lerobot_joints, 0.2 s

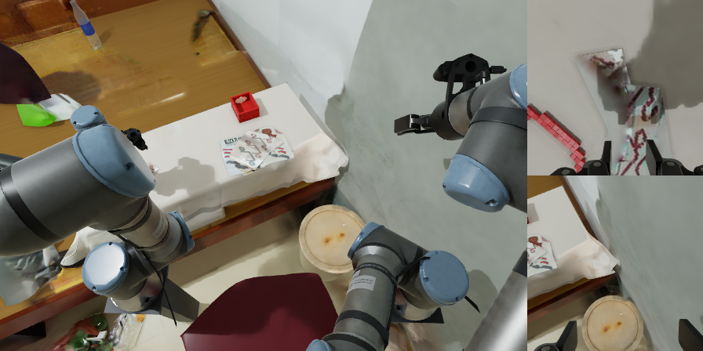R joints 59 -145 115 -84 -74 -28, 265 -317 428, 48 3 -87, 1 -100 -3, 87. L joints -54 -82 -142 -46 90 78, 342 485 59, 0 0 -100, -67 -74 0, 33. Camera -169 0 963, 51 3 -86, 3 -100 -2
{"right_j1.pos": 58.8, "right_j2.pos": -145.4, "right_j3.pos": 114.6, "right_j4.pos": -83.6, "right_j5.pos": -74.2, "right_j6.pos": -28.0, "right_grip.pos": 100, "left_j1.pos": -54.0, "left_j2.pos": -82.5, "left_j3.pos": -141.5, "left_j4.pos": -45.9, "left_j5.pos": 90.3, "left_j6.pos": 78.2, "left_grip.pos": 38}

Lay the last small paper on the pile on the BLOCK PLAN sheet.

{"right_j1.pos": 58.8, "right_j2.pos": -145.4, "right_j3.pos": 114.6, "right_j4.pos": -83.6, "right_j5.pos": -74.2, "right_j6.pos": -28.0, "right_grip.pos": 100, "left_j1.pos": -55.1, "left_j2.pos": -78.6, "left_j3.pos": -145.7, "left_j4.pos": -45.7, "left_j5.pos": 90.3, "left_j6.pos": 76.9, "left_grip.pos": 38}
